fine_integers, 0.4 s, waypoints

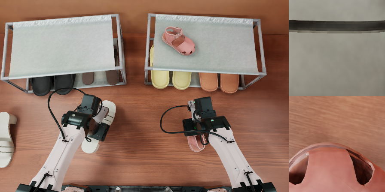R 280 -201 66, 13 5 -99, 16 -99 -3, 65. L 256 205 89, 1 -1 -100, -33 -95 0, 69. Camera 152 6 969, 28 0 -96, 1 -100 0
28003,-20150,6603,-30865,-2421,-2113,6520,25566,20527,8898,30945,-5173,103,6887

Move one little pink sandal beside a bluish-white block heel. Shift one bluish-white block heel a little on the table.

33177,-14056,5759,-30967,4956,-1731,4750,28446,16905,8071,31101,3150,-15,3756
